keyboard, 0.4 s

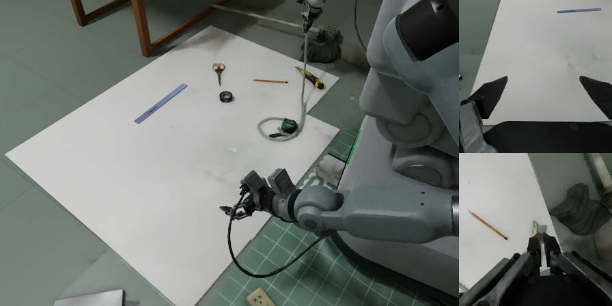R 339 848 1460, -7 96 26, 81 -10 57, 7. L 11 836 576, -61 60 52, 65 0 76, 101. Camera 1064, 0 75 66, 100 0 0

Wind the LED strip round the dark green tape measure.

R> x7
